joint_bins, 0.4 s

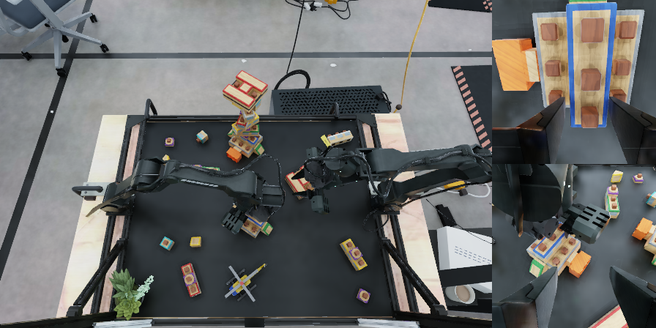R joints 0 62 48 -27 0 0, 2 -130 197, 1 76 -65, 100 -1 0, 46. L joints -4 130 112 -73 -1 30, -33 23 66, 1 0 -100, -82 57 0, 38. Camera -295 17 1010, 41 0 -91, 0 -100 0

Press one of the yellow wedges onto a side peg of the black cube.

128 128 128 128 128 128 147 128 127 145 110 128 128 120
